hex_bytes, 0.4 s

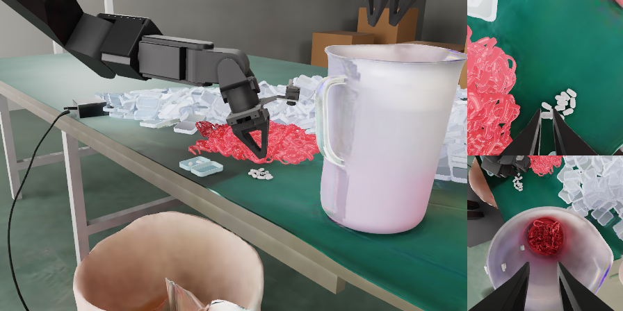R 214 37 704, -8 97 24, 94 0 33, 33. L 55 296 867, 34 94 -5, -16 1 -99, 13. Camera 337, 0 33 94, 100 -1 0

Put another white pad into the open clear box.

800800800800800800A9F5A082072182A836786EB9
